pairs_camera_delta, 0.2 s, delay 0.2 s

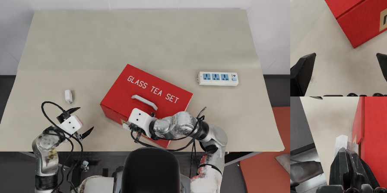R -48 108 755, -71 4 70, 35 -84 41, 0. L -220 83 778, 50 -38 78, 57 82 4, 82. Camera 876, -1 -43 -90

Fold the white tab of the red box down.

R: position x=+4 y=-11 z=-11 rotation rx=+1.9 ry=-2.8 rz=-0.4
